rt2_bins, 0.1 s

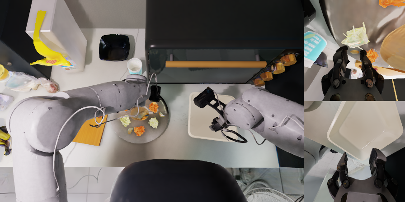R 330 -237 137, 4 3 -100, 65 -76 0, 69. L 473 118 24, 25 19 -95, -97 9 -23, 34. Camera 188 14 877, 29 0 -96, 1 -100 0

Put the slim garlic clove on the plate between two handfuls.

0 128 128 128 128 128 128 107 125 131 136 126 130 128 172
